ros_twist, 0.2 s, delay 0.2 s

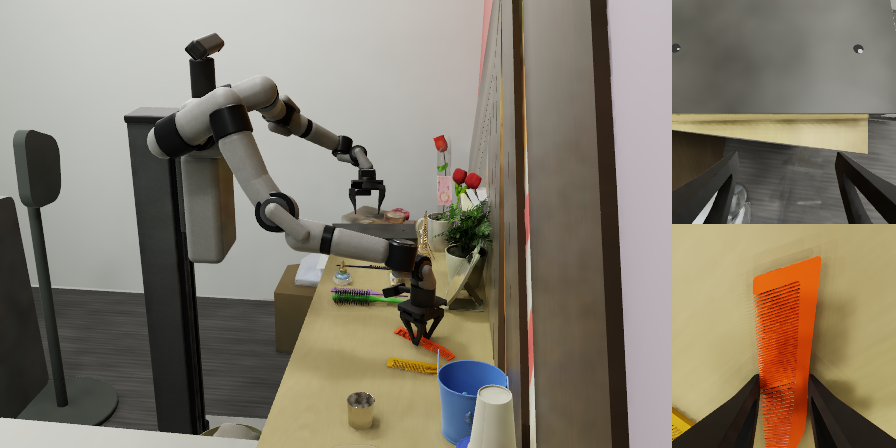R 531 -232 12, 0 -1 -100, 66 75 -1, 35. L 359 450 84, 6 -63 -77, -100 -9 0, 69. Camera 497 -1751 841, -10 93 -34, 99 11 0

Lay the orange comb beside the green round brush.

right_twist: {linear: {x: 0.000, y: 0.006, z: 0.054}, angular: {x: 0.00, y: 0.00, z: 0.00}}
right_gripper: {position: 0.030}
left_twist: {linear: {x: 0.000, y: 0.000, z: 0.000}, angular: {x: 0.00, y: 0.00, z: 0.00}}
left_gripper: {position: 0.070}
